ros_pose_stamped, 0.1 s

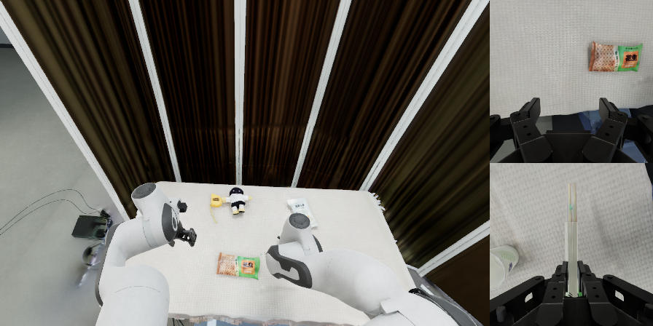R 373 -110 141, 1 1 -100, -95 32 -1, 12. L 343 301 292, 0 -17 -99, 0 -99 17, 70. Camera -45 60 1150, 70 3 -72, 6 -100 3
right_pose: {position: {x: 0.3731, y: -0.1100, z: 0.1409}, orientation: {x: -0.583, y: 0.812, z: 0.000, w: 0.005}}
right_gripper: {position: 0.0115}
left_pose: {position: {x: 0.3427, y: 0.3009, z: 0.2924}, orientation: {x: 0.996, y: -0.001, z: -0.001, w: 0.086}}
left_gripper: {position: 0.0702}

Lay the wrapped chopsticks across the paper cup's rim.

right_pose: {position: {x: 0.4276, y: -0.1204, z: 0.1376}, orientation: {x: -0.589, y: 0.808, z: 0.002, w: -0.001}}
right_gripper: {position: 0.0001}
left_gripper: {position: 0.0697}
